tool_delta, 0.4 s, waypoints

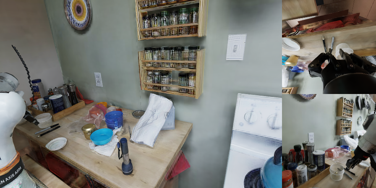R -654 434 821, 31 89 35, -72 -2 69, 41. Camera 508, -3 35 94, 100 8 0

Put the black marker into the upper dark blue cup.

R527495548502498499499
